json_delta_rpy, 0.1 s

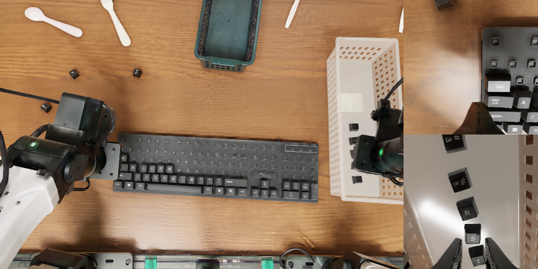R 225 -318 46, 7 -2 -100, -19 -98 1, 19. L 219 212 65, 16 1 -99, -7 -100 -2, 0. Camera 133 3 719, 21 2 -98, 1 -100 -2

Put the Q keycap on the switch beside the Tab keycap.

{"left": {"position": {"x": 14.0, "y": 4.3, "z": 0.0}, "rotation": {"roll": 1.2, "pitch": 1.0, "yaw": -8.7}}}
